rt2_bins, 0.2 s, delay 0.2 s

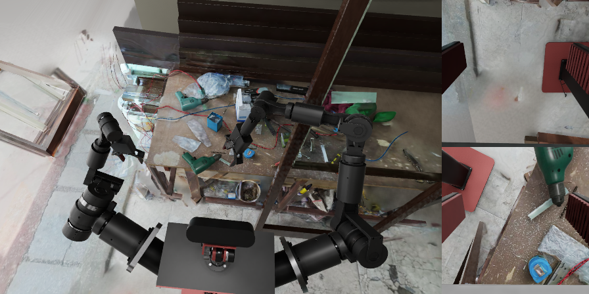R 403 -4 205, -6 26 -96, 90 42 6, 86. L 368 470 132, -1 0 -100, -2 -100 0, 85. Camera -127 1 1255, 48 3 -87, 9 -100 2

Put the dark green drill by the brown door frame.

0 141 149 110 133 122 147 0 128 128 128 128 128 128 1
